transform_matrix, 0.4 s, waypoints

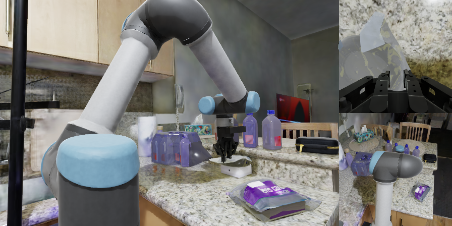R 612 181 73, 1 0 -100, -97 24 -1, 20. Camera -87 -286 271, 62 78 3, 78 -62 -3
matrix: -0.235 -0.972 0.007 0.612 -0.972 0.235 0.000 0.181 -0.002 -0.007 -1.000 0.073; gripper: 0.020

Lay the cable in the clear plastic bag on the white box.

matrix: -0.235 -0.972 -0.001 0.611 -0.972 0.235 0.000 0.180 0.000 0.001 -1.000 0.078; gripper: 0.061
